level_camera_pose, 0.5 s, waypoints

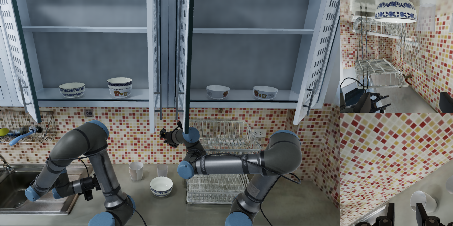R -34 648 1222, -44 48 76, 65 75 -9, 31. L -337 865 1148, 92 -5 38, -38 4 93, 88. Camera 1057, 0 37 93, 100 0 0
R492662555456548576565575491031 L416716537592495538462504593088

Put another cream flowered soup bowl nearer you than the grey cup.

R524630553450542576567574503031
